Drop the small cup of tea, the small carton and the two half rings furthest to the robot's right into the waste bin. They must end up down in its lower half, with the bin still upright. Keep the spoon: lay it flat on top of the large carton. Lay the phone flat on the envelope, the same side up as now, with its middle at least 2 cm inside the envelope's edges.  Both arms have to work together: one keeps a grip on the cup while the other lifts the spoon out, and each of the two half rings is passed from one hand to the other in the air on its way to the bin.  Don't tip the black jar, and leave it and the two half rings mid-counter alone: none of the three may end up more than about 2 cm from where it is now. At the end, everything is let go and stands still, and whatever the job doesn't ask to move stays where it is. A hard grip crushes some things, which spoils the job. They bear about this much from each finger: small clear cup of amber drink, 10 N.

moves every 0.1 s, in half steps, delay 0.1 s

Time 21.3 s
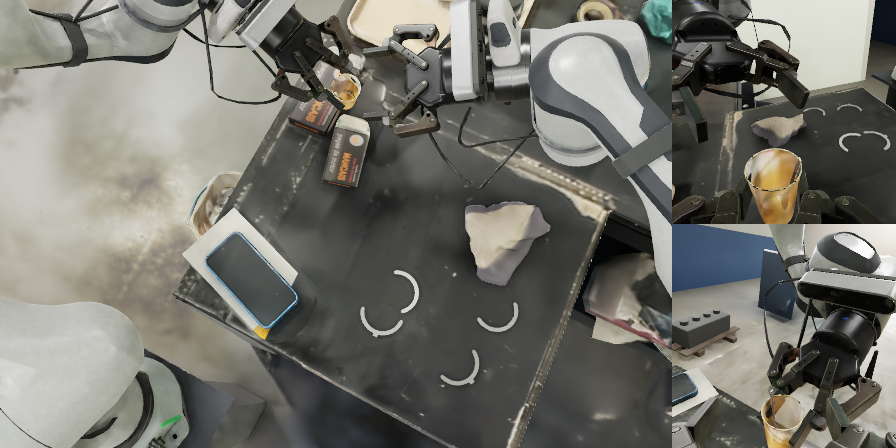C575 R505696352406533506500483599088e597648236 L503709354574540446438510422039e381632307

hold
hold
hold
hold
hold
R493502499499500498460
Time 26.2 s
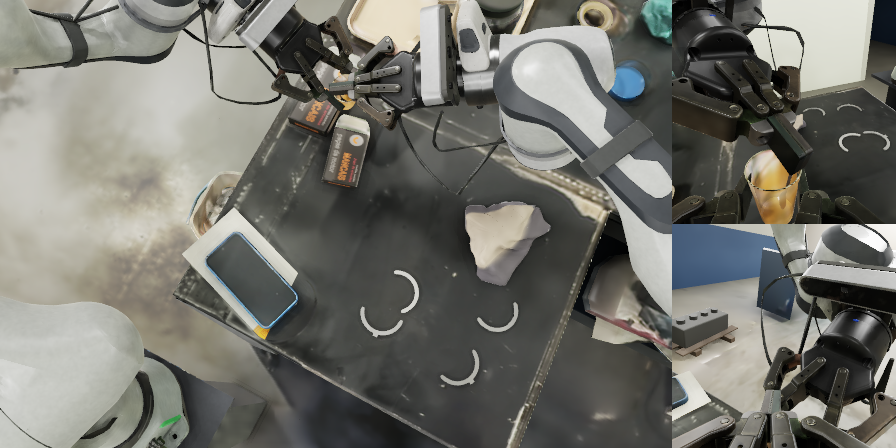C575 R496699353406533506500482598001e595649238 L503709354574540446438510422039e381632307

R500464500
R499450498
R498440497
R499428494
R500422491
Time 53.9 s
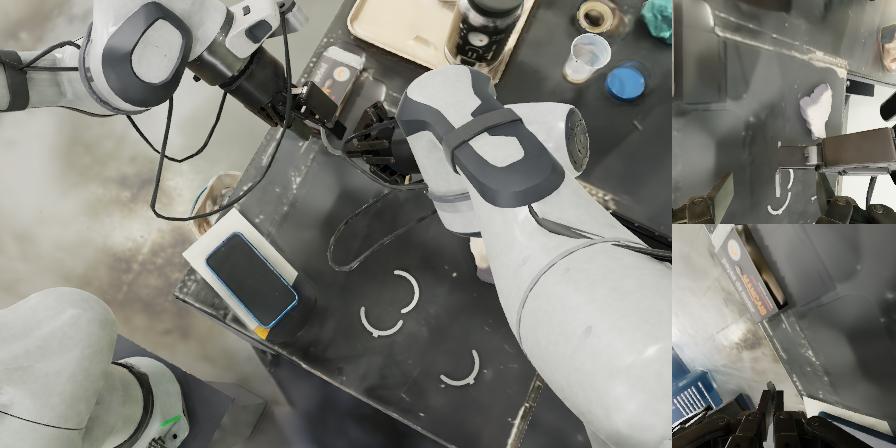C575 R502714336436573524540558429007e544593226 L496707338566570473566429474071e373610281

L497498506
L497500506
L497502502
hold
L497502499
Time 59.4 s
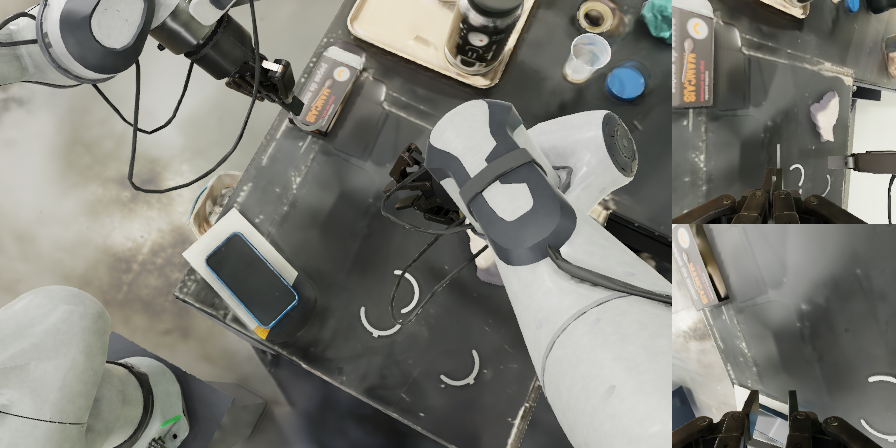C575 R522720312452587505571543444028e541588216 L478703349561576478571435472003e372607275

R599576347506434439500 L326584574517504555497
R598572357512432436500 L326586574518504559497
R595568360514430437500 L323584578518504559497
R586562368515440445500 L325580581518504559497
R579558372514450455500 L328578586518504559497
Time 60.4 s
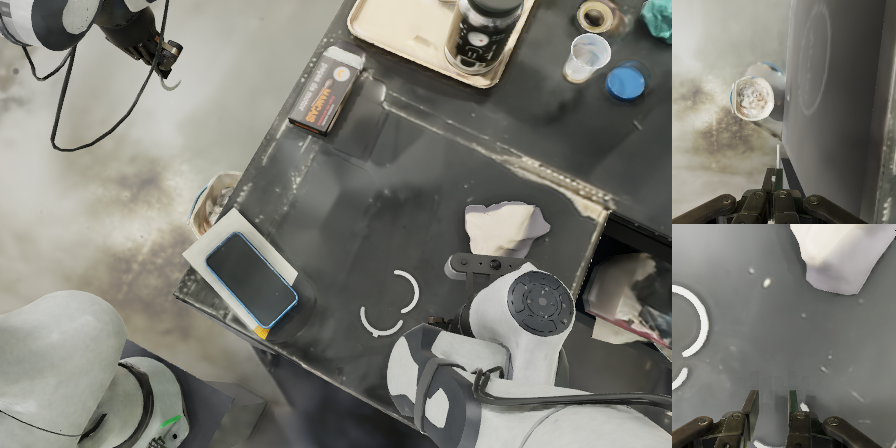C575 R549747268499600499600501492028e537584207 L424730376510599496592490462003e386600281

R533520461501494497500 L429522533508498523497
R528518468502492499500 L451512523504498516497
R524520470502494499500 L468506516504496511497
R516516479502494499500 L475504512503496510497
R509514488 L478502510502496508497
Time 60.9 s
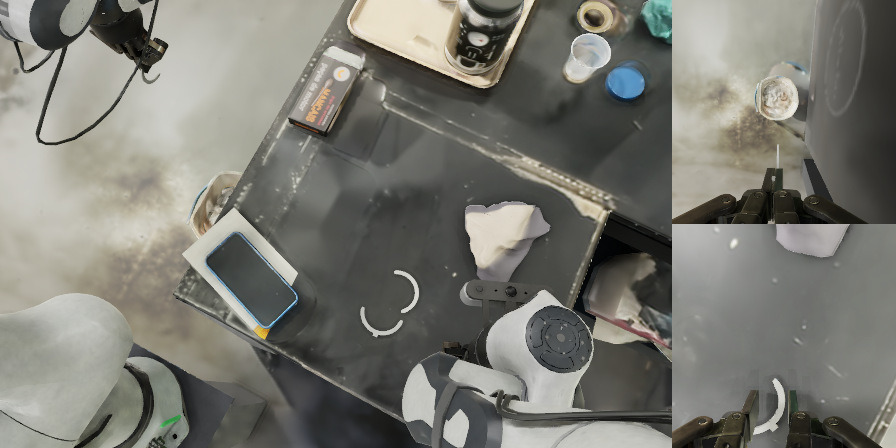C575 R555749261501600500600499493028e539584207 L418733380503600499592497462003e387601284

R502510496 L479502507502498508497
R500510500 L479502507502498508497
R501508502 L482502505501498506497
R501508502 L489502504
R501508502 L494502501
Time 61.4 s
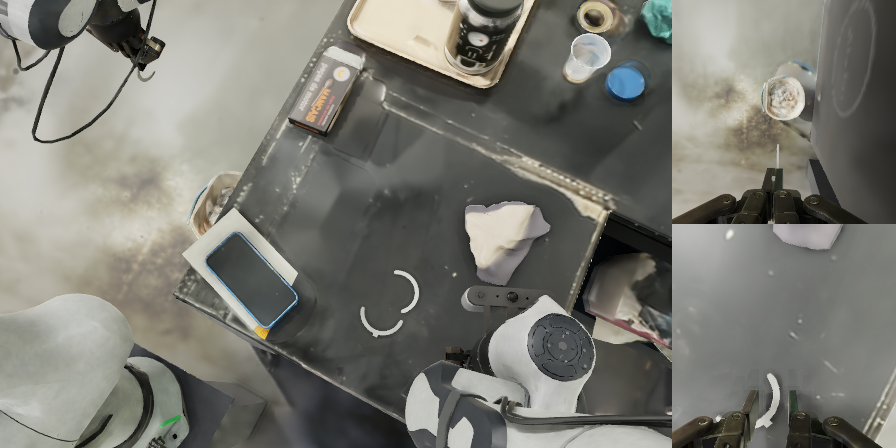C575 R555749260501600500600499495028e540585207 L415733381500600500593500463003e387601284

R500508500
R499504503
R499502503
R500498504
R501498506
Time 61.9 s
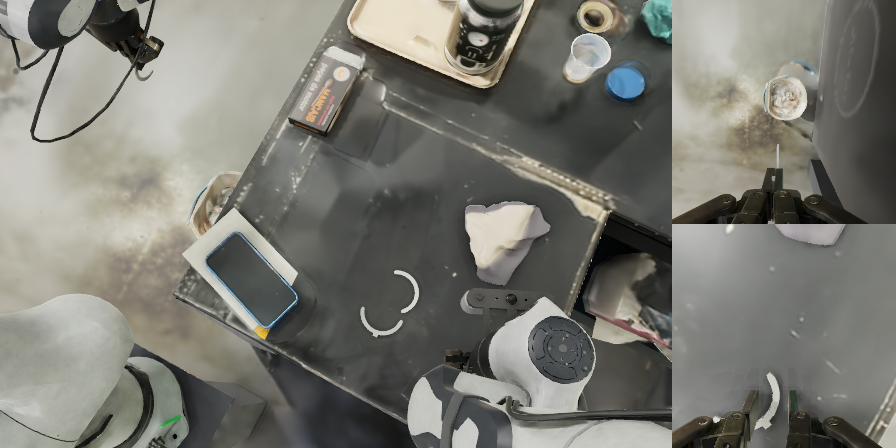C575 R555751260500600500600500496028e542585208 L415733381499600500593501463003e387601284

R501498506
R500498504
hold
hold
hold
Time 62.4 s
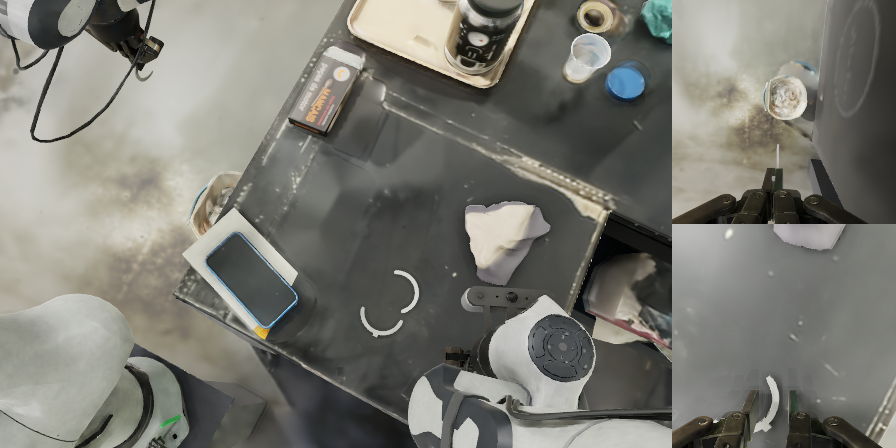C575 R555750261501600501600499495028e542585209 L415733381499600500593501463003e388601284

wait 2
R501502497 L503500501500500500529
R501506497 L503500501500500500529
R501508497 L503500501500500500529
R501512497 L500500500500500500516
R499512498
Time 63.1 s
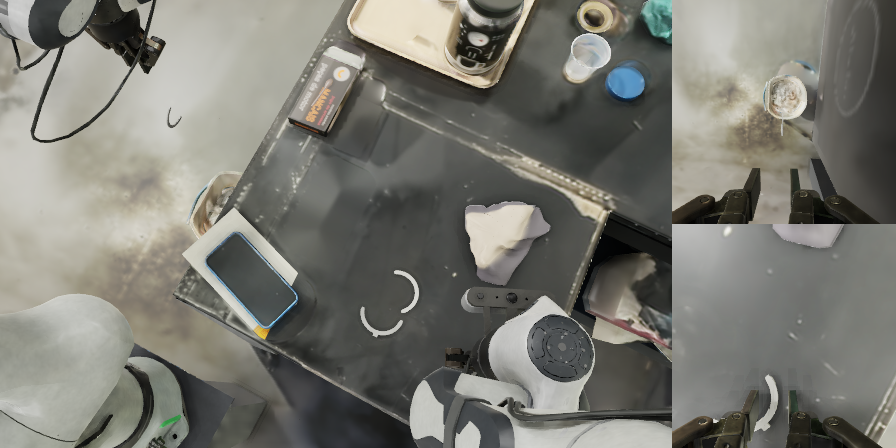C575 R555751260501600500600499496028e542585209 L415733381499600500593501463030e388601284

R498512501
R495512503
R494510506
R492508507
R492506507
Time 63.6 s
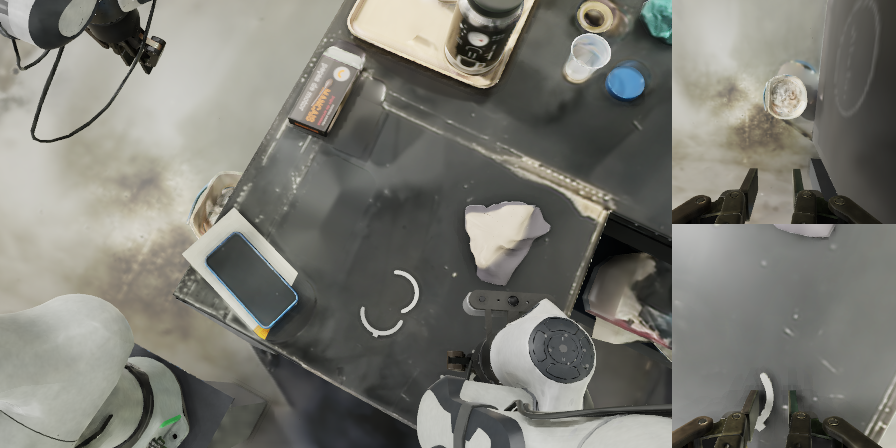C575 R556753259501600499600499495028e544586210 L415733381499600500593501463032e388601284

R492504507
R494502506
R494500506
R496500505
R497500502
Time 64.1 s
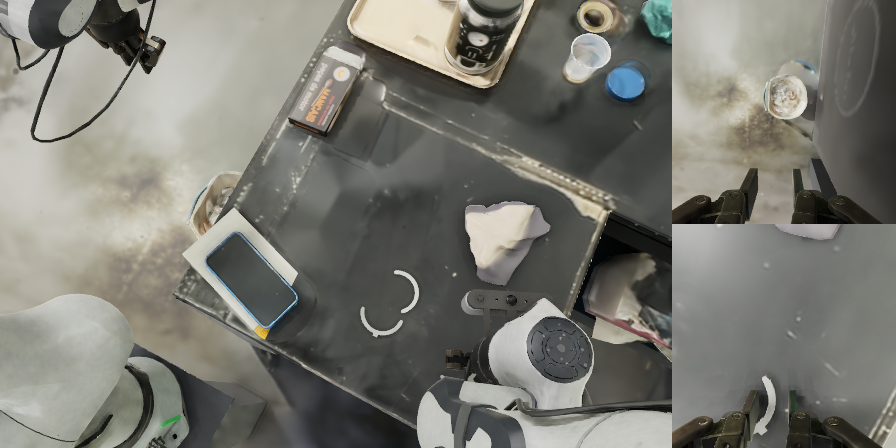C575 R555753260501600500600499496028e545586211 L415733381499600500593501463032e388601284

hold
hold
hold
hold
hold
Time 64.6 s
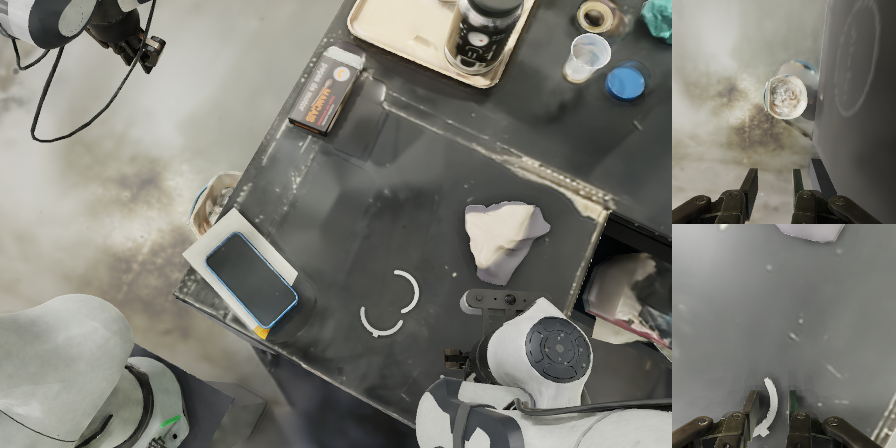C575 R555753260501600500600499496028e545586211 L415733381499600500593501463032e388601284

R500498500500500500477
R502498499500500500477
R502498499500500500477
R501498497498500501493
hold
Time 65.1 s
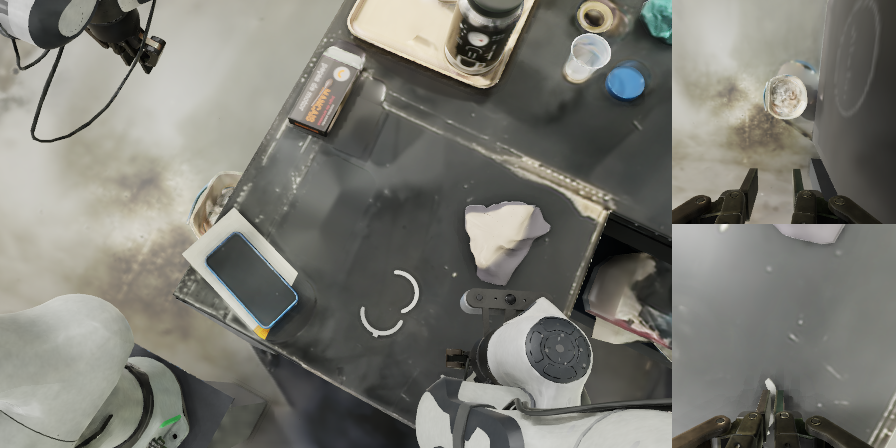C575 R555753260501600501600499495007e545586211 L415733381499600500593501463032e388601284

hold
R501498495
R504498495
R506498494
R504498495
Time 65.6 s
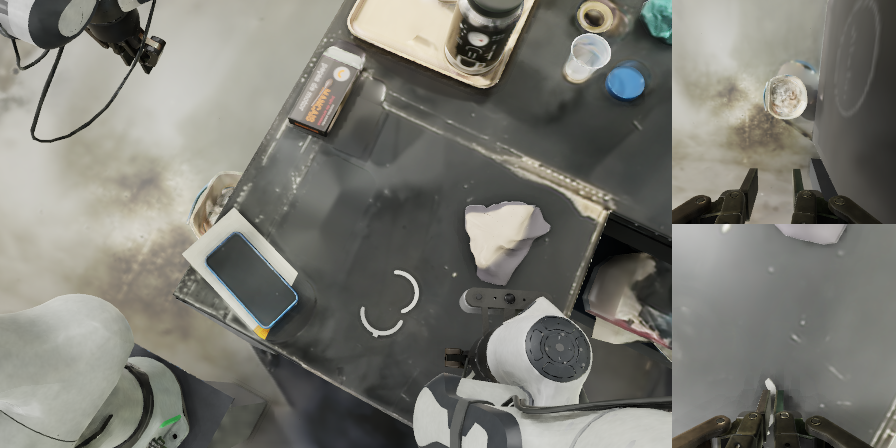C575 R555753260500600500600500495007e545586211 L415733381499600500593501463032e388601284

R502498496
R502498496
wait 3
R503488501
R503476505
R491462528
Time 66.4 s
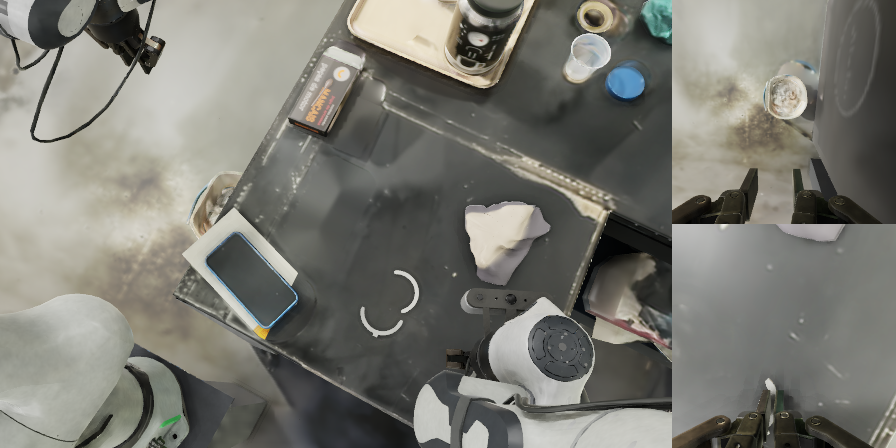C575 R555753260499600499600501495007e543586211 L415733381499600500593501463032e387601284

R480448553
R468438578504500495500
R460434592504500495500
R452432601504502500500
R443434606504508502500
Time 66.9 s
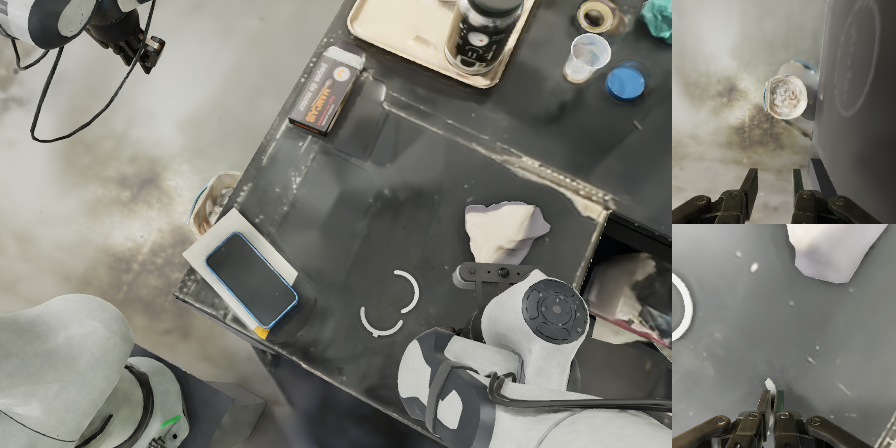C575 R550745270498600498600502497007e537584207 L415733381499600499593501463032e387601284

R428434617502520512500 L520490491499500494500
R419436624501532522500 L537478481495500487500
R410436632502544536500 L575458457491500475500
R405440640500552544500 L604442436486500464500
R402448643498556549500 L630430417482502457500
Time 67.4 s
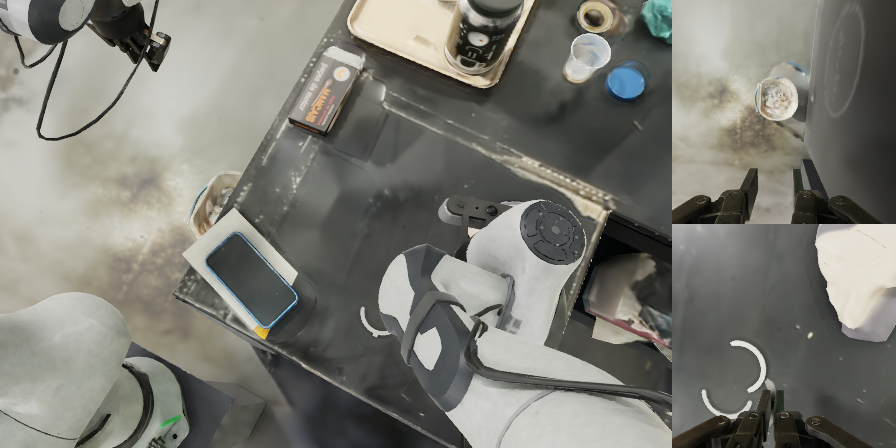C575 R535731291482598501596518479007e535584207 L423728379508600497593492464032e386601281

R401456649496558553500 L639426405480502454500
R400464652495560556500 L644426397479502452500e466494448
R401470653493562557500 L649428394478502450500e454506455
R407472648490560554500 L655430393476502447500
R413474642489558553500 L660430393476502442500
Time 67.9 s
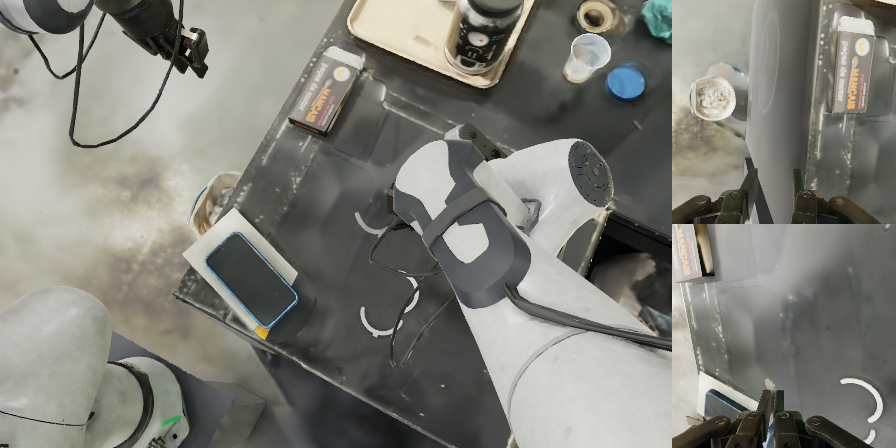C575 R516719315451586513572548450007e539587214 L448711365533593487587464466032e381599273

R426480625489550545500 L664430392475502440500
R439486611491546540500 L665430390475502440500
R456494585490536531500 L662452392475502448500
R470502568490530522500 L657474392477500456500
R486510547491522512500 L640512406480498470500
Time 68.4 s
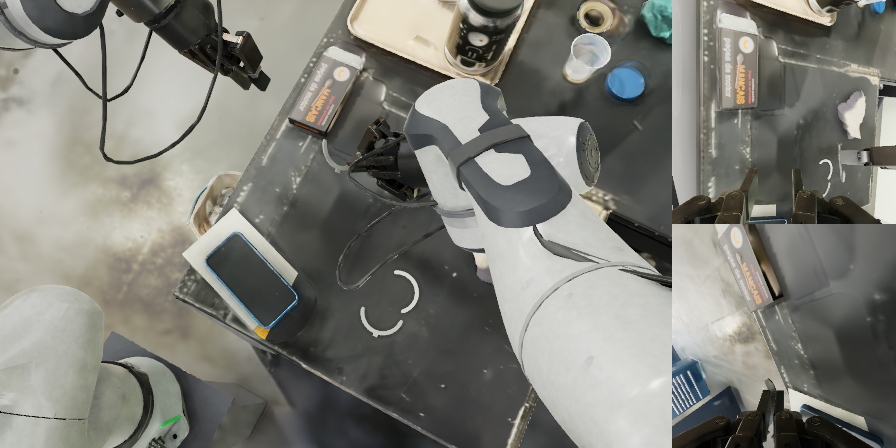C575 R503713332435572524544562435007e543590222 L474697351559578478571437469032e372605272

R496516532492516507500 L629544419485496481500
R504520523492512502500 L605558433487498489500
R506522519493510499500 L583566443489498493500
R508522518493510499500 L563562453488496495500
R508522518493510499500 L550556458489494497500
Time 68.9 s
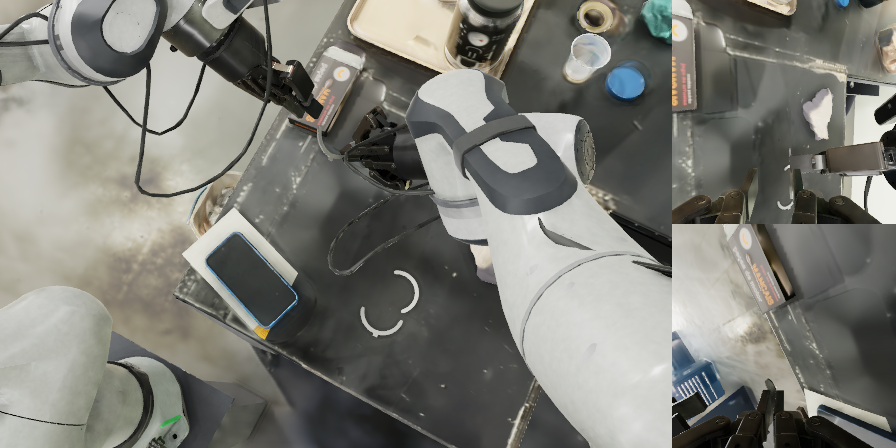C575 R502712334433570525541563434007e544591224 L490701344564573475566432469032e371608277

R507522517495508499500 L536544463489494497500
R505518513496506498500 L527534466489496497500
R504512507 L520528470489496497500
R505506501 L516526472491496496500
R506500499 L516524472491496496500
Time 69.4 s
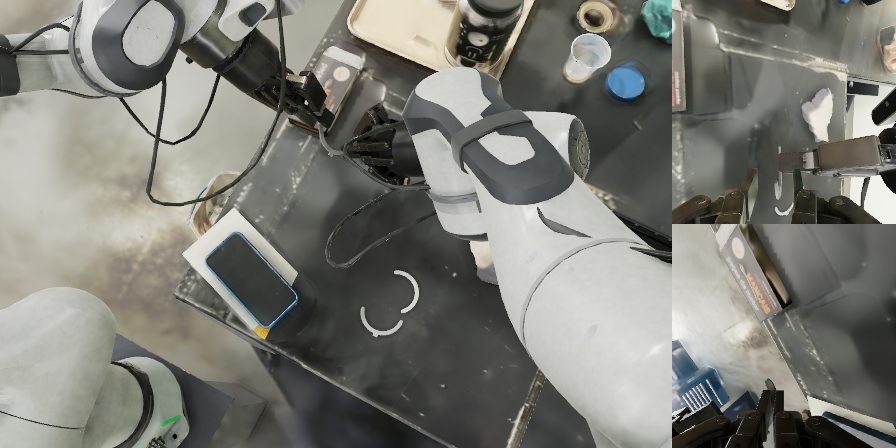C575 R502715336434570527537561430007e545593227 L493704342564573475566431470032e373609280

R505496497 L516524472491496496500
R502496496 L516522475492496498500
R501498495 L511516482
R501498495 L505508493
R501498495
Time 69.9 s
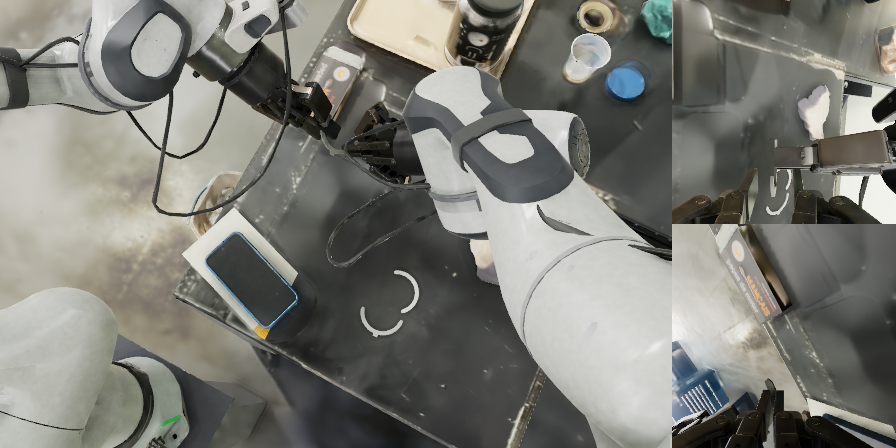C575 R502715336434571526538561430007e545593227 L496707338566570473566429475032e373609281

R501496495 L496500505
R501496495 L495502503
R501496495 L495502503
R501496495 L495502503
R501496495 L495502503
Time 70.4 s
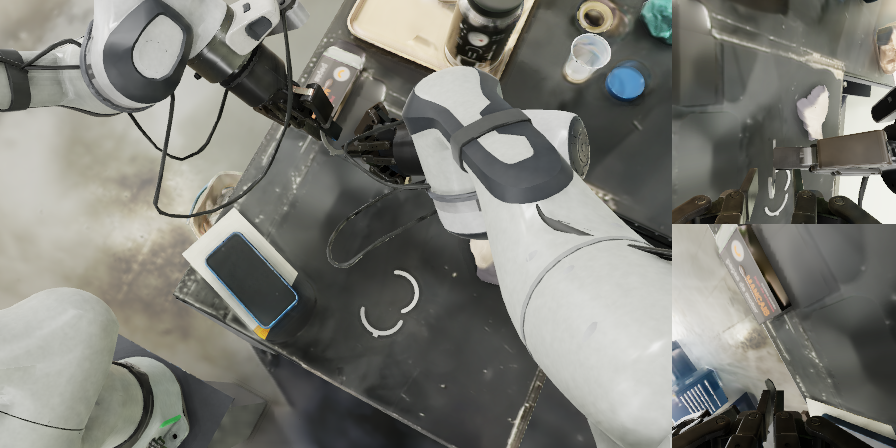C575 R502715336435571526538561430007e545593227 L496707338566570473565429474032e374609281

R501496495 L495502503
R501498495 L495500503
R501500495 L495500503
R501500493 L497500502
R499502494 L497500502
R500502496 L497500502
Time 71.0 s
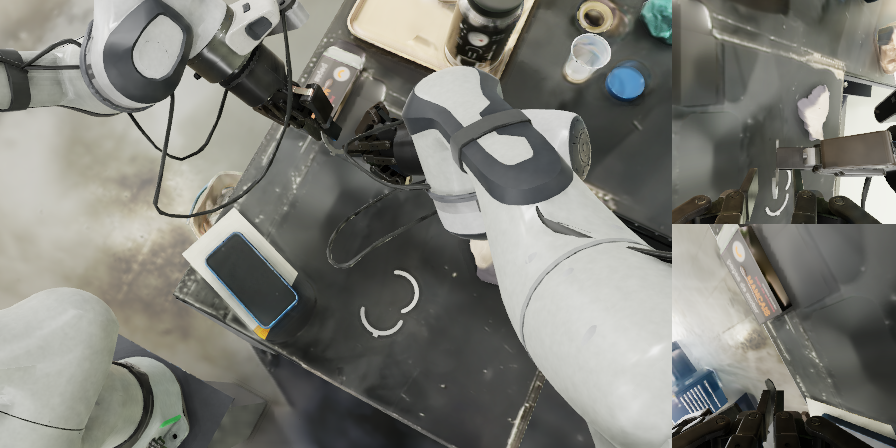C575 R503714336435571526538561430007e545593226 L496707339566570473566429474032e374609281

hold
L498498501500500500468
L500498500502500499468
L500496500502500499470
L502496499500500500485
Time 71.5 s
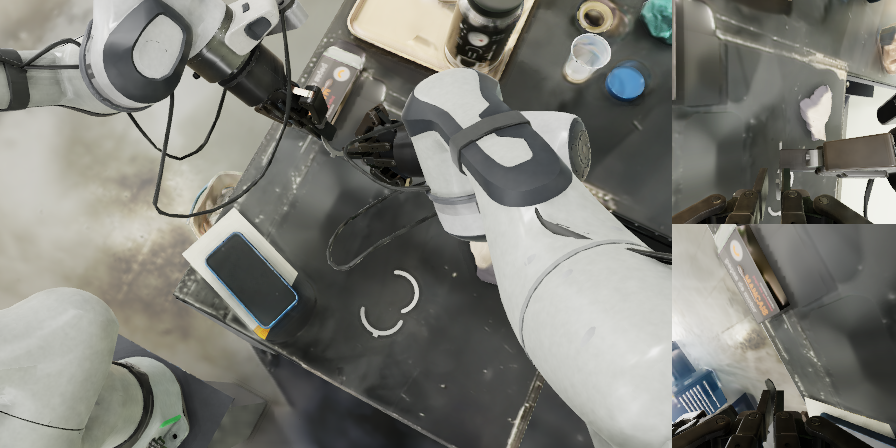C575 R503715336435571526538561430007e545593226 L495707339566571474566429474003e374609281

hold
hold
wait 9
R498500501499500503521
R498500501499500503521
R498500501499500503521
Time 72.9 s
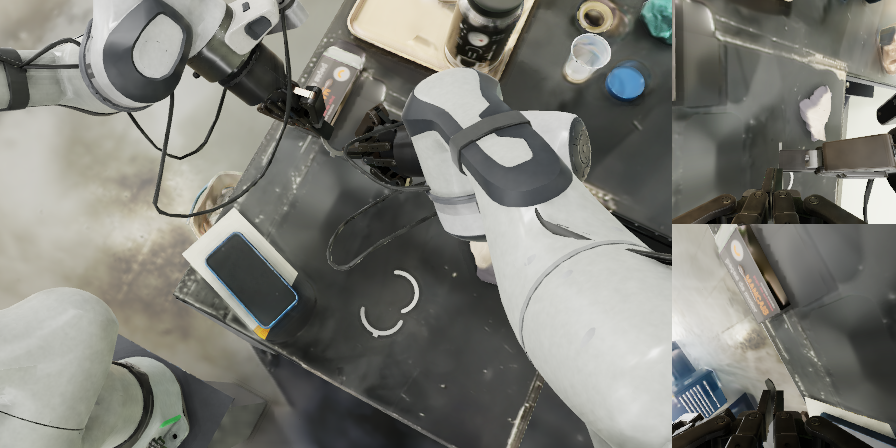C575 R503714336435571526538561430018e545593226 L495707339565571474566430474003e374608281

R498500501500500500509
L496504500
L496506500
L496506500
L497504499
L497504499
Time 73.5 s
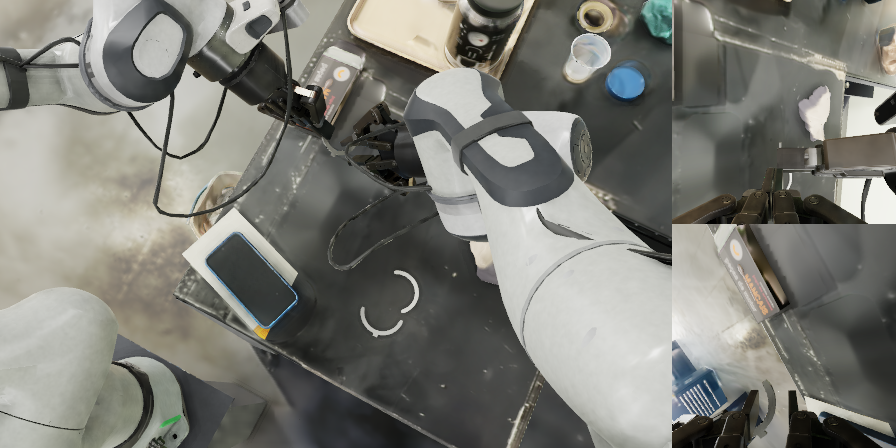C575 R503714335435571526538561430028e545592225 L495707339565571474566430475003e374608281

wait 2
R514484497
R531466489
R557436479 L487486505
R582410467 L470470512
R593402461 L429464533504502507497
R589404454 L392460557508502514497
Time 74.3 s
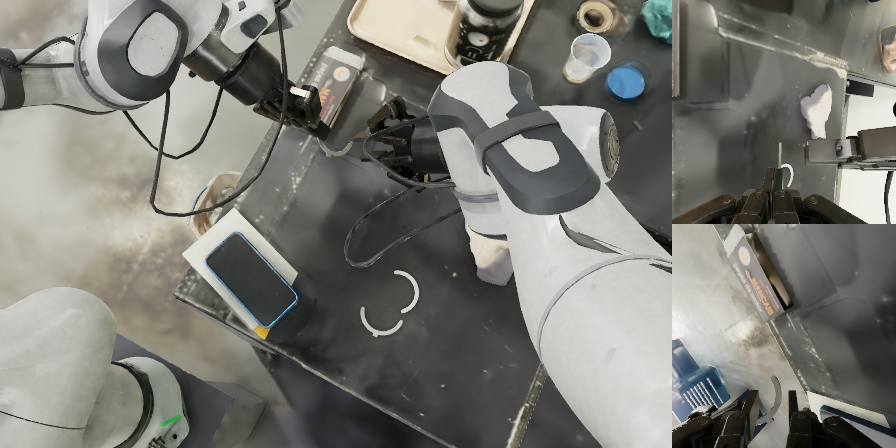C575 R511705335433570526537562431028e544590221 L492705339565571473567430475003e373607278

R568428454 L362492577516502528497
R548448459 L344530589521502541497
R528474468 L339560589523504549497
R517488477 L340574591524506553497
R510498481 L338578592525506555497
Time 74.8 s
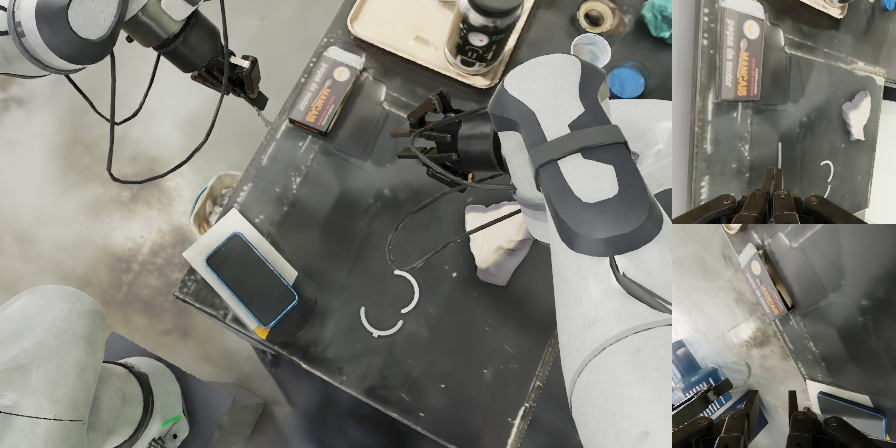C575 R519695331434570527537562431028e541586212 L465709353552583480578445472003e375603273

R509498483 L339574597523508556497
R510498485 L343570601525508555497
R511496487 L346568606525508555497
R509496488 L357560605524506551497
R507494492 L367554599522506547497
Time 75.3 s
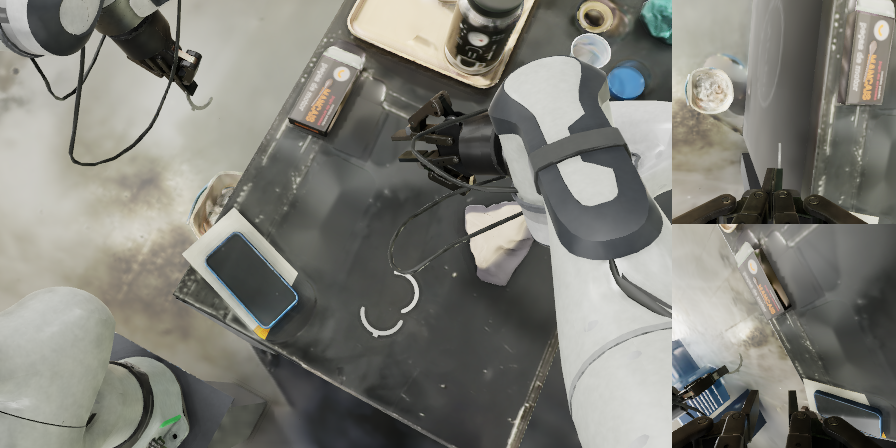C575 R520695329434571526538561430028e540586212 L435725367523597489591475466003e384599277

R503496494 L389542588521504541497
R500498496 L408534580520502535497
L432522566517502525497
L449514557514502520497e502514524
L471504546511502515497
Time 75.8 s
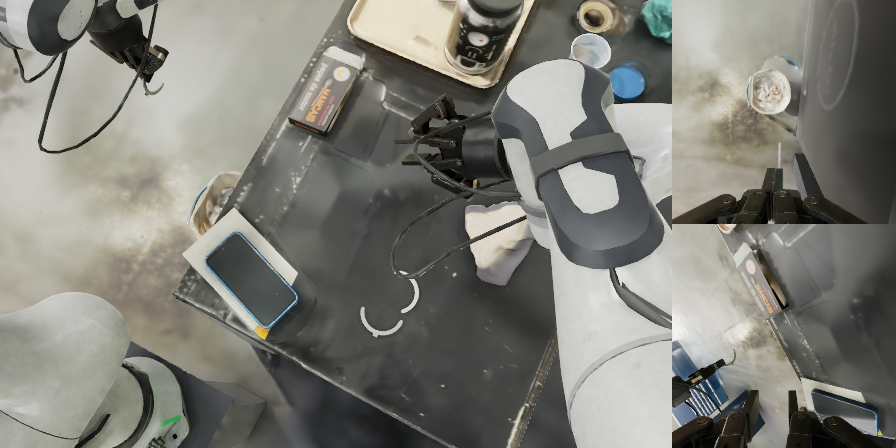C575 R521695328435571526538561430028e540585210 L418733375505600495593494464003e387600282

L488498539509502508497
L499498535507502505497
L500498532507504505497
L500498532507504505497
L500498532507502505497
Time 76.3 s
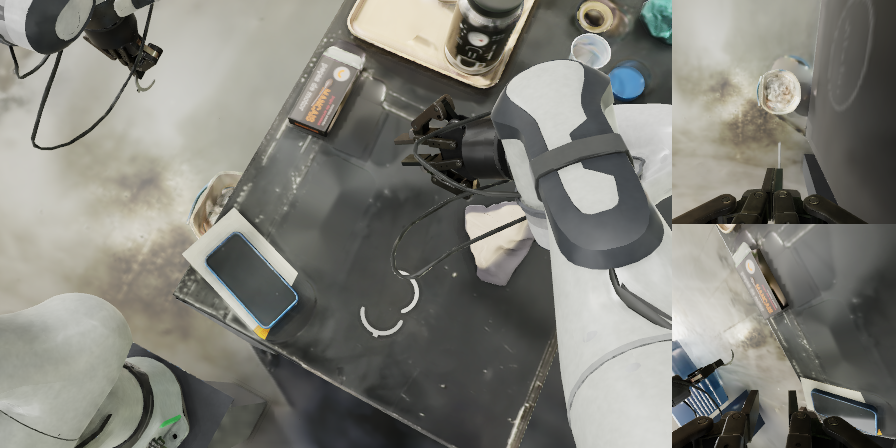C575 R521695328435571526538560430028e540585210 L415733377501600497593498464003e388600283

L504500528505502501497
L505502520
L504504511
L503506505
L501504502
